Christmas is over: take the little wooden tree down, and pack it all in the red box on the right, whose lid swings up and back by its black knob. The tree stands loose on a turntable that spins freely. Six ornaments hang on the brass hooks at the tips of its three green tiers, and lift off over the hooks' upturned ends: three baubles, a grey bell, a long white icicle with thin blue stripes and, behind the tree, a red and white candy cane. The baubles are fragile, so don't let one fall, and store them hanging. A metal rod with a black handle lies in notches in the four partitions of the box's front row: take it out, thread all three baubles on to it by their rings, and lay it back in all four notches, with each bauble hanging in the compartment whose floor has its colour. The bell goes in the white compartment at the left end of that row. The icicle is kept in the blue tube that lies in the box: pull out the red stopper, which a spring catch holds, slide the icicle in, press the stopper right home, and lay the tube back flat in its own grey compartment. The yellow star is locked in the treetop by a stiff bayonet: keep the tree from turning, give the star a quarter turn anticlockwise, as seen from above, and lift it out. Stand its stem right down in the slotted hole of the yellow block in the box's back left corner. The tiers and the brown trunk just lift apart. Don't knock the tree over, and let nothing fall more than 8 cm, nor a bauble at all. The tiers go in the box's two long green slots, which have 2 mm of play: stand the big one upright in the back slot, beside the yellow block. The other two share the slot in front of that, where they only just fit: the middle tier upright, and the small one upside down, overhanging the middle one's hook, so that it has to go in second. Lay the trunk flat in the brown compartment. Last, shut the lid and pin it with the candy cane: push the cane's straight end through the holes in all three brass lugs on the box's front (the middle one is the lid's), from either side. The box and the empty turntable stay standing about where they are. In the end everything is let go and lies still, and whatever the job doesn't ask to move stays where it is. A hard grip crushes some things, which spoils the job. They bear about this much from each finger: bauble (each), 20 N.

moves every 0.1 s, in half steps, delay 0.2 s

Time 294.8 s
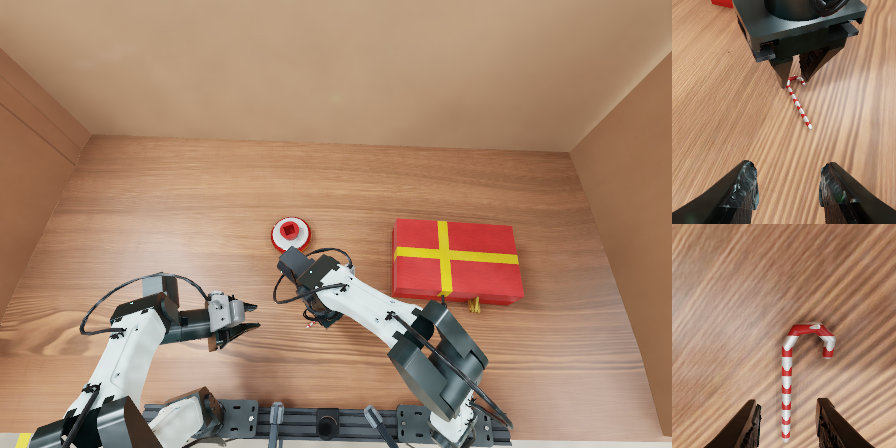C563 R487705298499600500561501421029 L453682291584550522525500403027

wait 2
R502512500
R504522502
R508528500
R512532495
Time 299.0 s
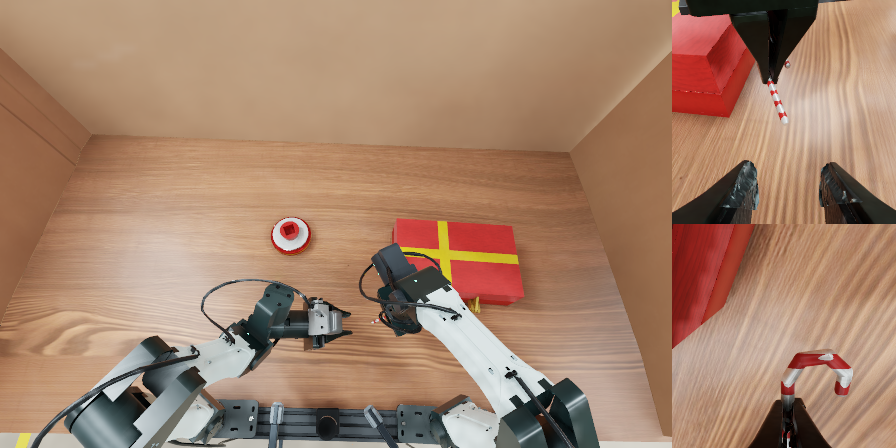C563 R535696293499600508530508405005 L509691287593536504504502400027

R644494496514512503496 L645514516495496490500
R642498498516512505496 L645514514495498490500
R640504496516510505496 L629508513497498490500
R636508499516506505496 L613504510499498490500
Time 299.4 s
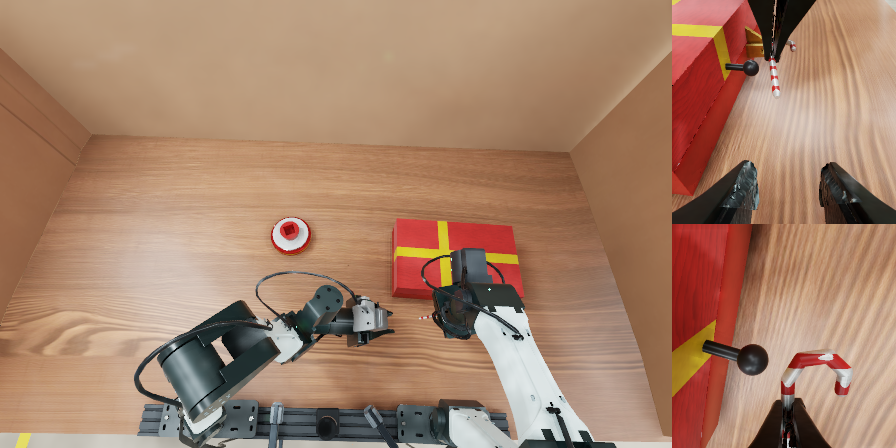C563 R562696292501599514511514402005 L533695288595531500500500400027

R634522501514506505496 L585502507500498492500
R632532505512506505496 L570500506500498492500
R627530513514508505496 L544498506500496494500
R627520523520510503496 L528496504
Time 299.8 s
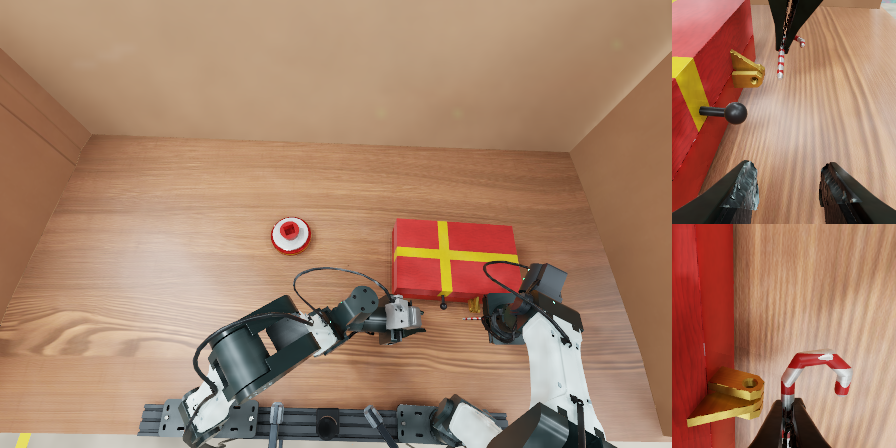C563 R588702289503598517496517402005 L547697289596528498498500400027

R568504534518502501496 L516494503
R508494540514496501496 L516492503
R470484544512494499496 L516492503
R460482542512496499496 L516492501
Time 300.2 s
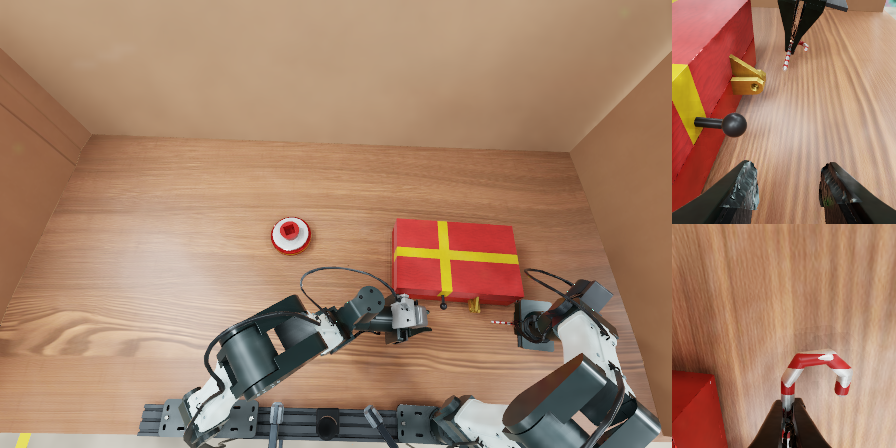C563 R601708290502598520489520403005 L549697290596528499499499400027

R467484528510500501496 L512494501
R481482517510502501496 L506498500
R493480516510502499496
R495480516510502499496
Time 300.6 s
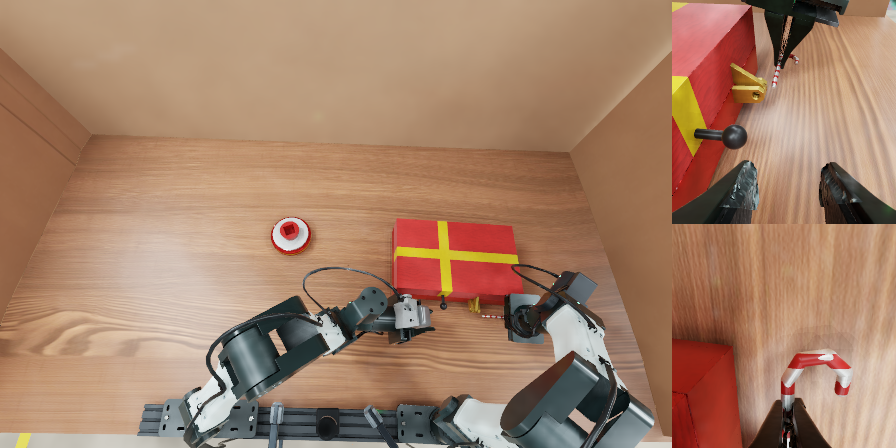C563 R597708293501598521492521403005 L550696290596526500500499400027

R495480516510502499496
R495480516510500499496
R495484514508500500496
R496490508
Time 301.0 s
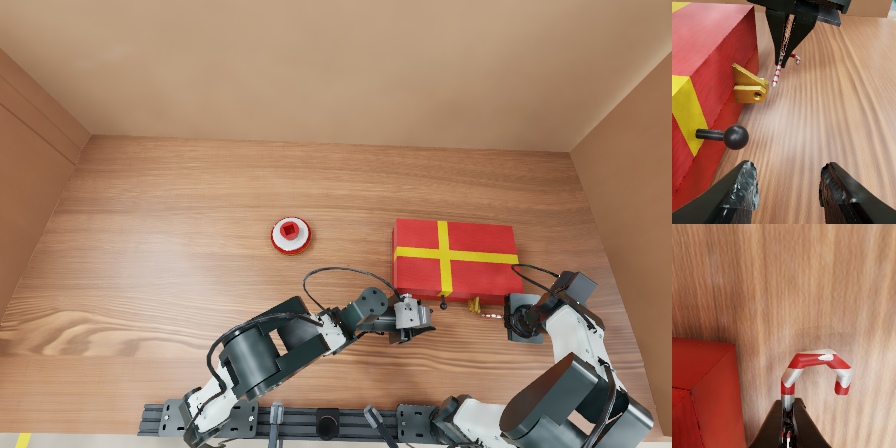C563 R597707294502597523491523403005 L551697290596526500501499400027

R498494506
R500496502
hold
hold
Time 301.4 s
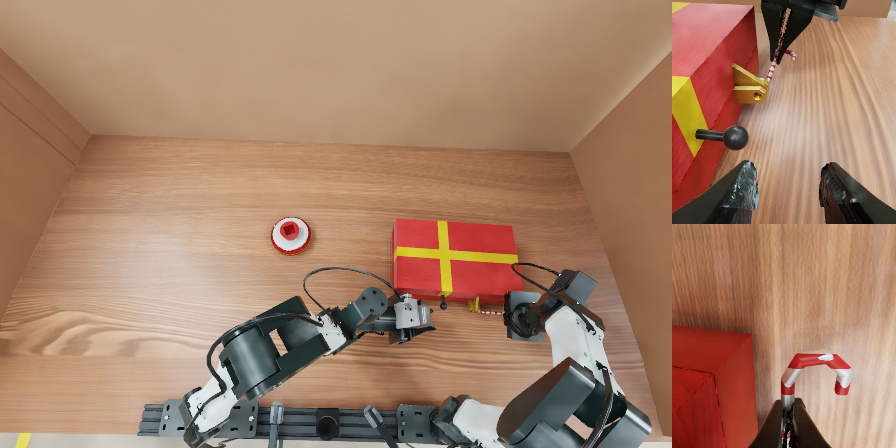C563 R596706295502597525491525404005 L551696290596526500501499400027

hold
hold
R500498502
R498498504502498500496
R500498504
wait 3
